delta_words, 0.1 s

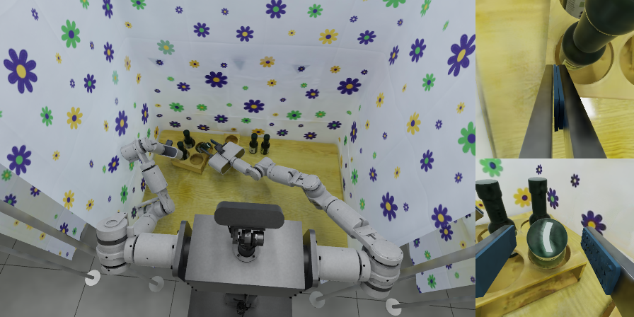R -146 1168 765, -71 27 65, 67 -1 74, 60. L -321 1200 736, 11 91 41, 96 1 -27, 0. Camera 1298, 0 86 51, 100 0 0

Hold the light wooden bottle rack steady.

R left 1 down 1 tipaway 0 close 40 L down 2 tipaway 0
